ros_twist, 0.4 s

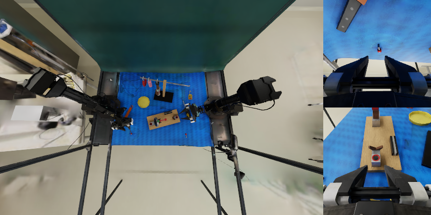R -75 -157 56, -23 84 -48, 96 26 -1, 37. L -185 282 55, -51 -17 -84, 26 -96 3, 31. Camera -158 7 802, 20 0 -98, 1 -100 0

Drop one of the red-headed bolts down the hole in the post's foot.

right_twist: {linear: {x: 0.000, y: 0.000, z: 0.000}, angular: {x: 0.00, y: 0.00, z: 0.00}}
right_gripper: {position: 0.037}
left_twist: {linear: {x: -0.039, y: 0.011, z: 0.004}, angular: {x: -0.38, y: -0.21, z: -1.11}}
left_gripper: {position: 0.033}
